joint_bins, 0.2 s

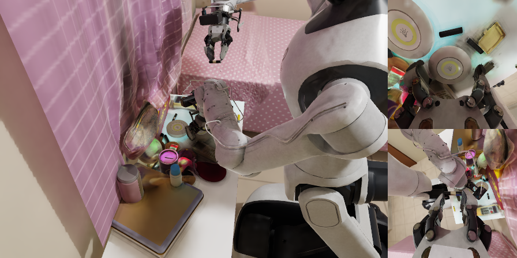R joints 33 -16 -25 -108 25 -46 57, 347 -177 337, -6 77 -64, 95 -15 -27, 39. L joints 38 -97 -18 -65 49 18 -70, 380 -121 20, 18 -19 -97, -72 -69 1, 105. Camera 174 754 936, 19 -68 -71, -97 -26 -1

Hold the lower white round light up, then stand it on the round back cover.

128 128 128 128 128 128 128 55 128 128 129 128 128 128 129 222
